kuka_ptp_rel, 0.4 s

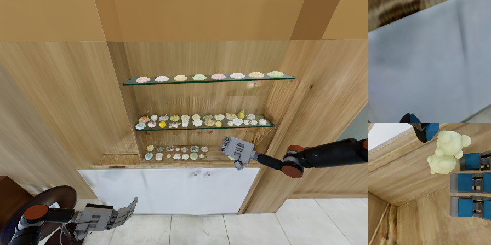R joints -16 64 131 62 -92 -50 -38, 659 -290 110, 51 -46 -72, -85 -42 -33, 30, tips -99 -60 139, -105 -120 140, -65 -114 123, -40 -130 120. L joints -79 -76 -124 86 -71 -107 -2, 462 429 -75, 89 27 -37, 28 -96 -4, 145, tips -105 36 147, -157 205 127, -127 222 126, -95 235 127. Torso joints 385. Base. Camera 122 1 691, 85 1 -53, 1 -100 -1

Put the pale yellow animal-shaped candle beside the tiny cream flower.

R: PTP_REL {A1 -2.55, A2 13.30, A3 3.69, A4 -2.71, A5 19.06, A6 7.88, A7 -14.00}
R: GRIP(27.7)
L: GRIP(144.5)
SET_base({forward 0.0, left 0.2, turn_left 0.06})
